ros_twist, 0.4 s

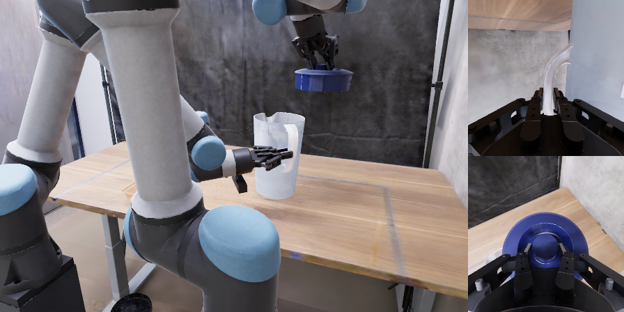R 567 -292 428, 48 -28 -83, -50 -87 0, 41. L 495 -216 182, 54 -83 10, 83 55 7, 17. Camera -367 -376 486, 88 33 -34, 35 -94 0

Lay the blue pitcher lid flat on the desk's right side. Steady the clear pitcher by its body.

right_twist: {linear: {x: 0.000, y: 0.000, z: 0.000}, angular: {x: 0.00, y: 0.00, z: 0.00}}
right_gripper: {position: 0.002}
left_twist: {linear: {x: -0.007, y: 0.021, z: 0.000}, angular: {x: 0.00, y: 0.00, z: -0.18}}
left_gripper: {position: 0.000}
